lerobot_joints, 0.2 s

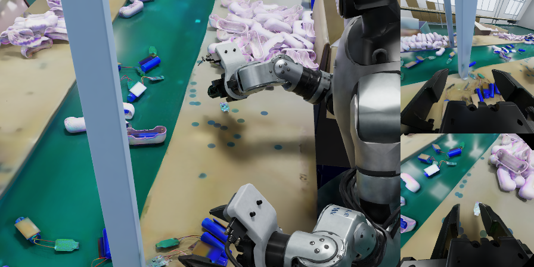R joints -19 -4 -1 -24 52 36 -80, 277 -235 59, 50 -61 -62, -80 -59 -7, 35. L joints -6 23 67 -37 -4 60 -82, 218 289 168, 90 -33 -27, -32 -94 9, 82. Camera 127 783 721, 15 -78 -60, -98 -19 0
{"right_j1.pos": -19.2, "right_j2.pos": -4.4, "right_j3.pos": -0.7, "right_j4.pos": -24.1, "right_j5.pos": 51.9, "right_j6.pos": 36.0, "right_j7.pos": -79.9, "right_grip.pos": 43, "left_j1.pos": -6.4, "left_j2.pos": 23.2, "left_j3.pos": 66.5, "left_j4.pos": -36.9, "left_j5.pos": -4.3, "left_j6.pos": 59.5, "left_j7.pos": -82.1, "left_grip.pos": 100}

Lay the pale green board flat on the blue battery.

{"right_j1.pos": -20.4, "right_j2.pos": -1.7, "right_j3.pos": -2.1, "right_j4.pos": -20.0, "right_j5.pos": 49.2, "right_j6.pos": 35.8, "right_j7.pos": -82.3, "right_grip.pos": 44, "left_j1.pos": -6.4, "left_j2.pos": 23.2, "left_j3.pos": 66.5, "left_j4.pos": -36.9, "left_j5.pos": -4.3, "left_j6.pos": 59.5, "left_j7.pos": -82.1, "left_grip.pos": 100}
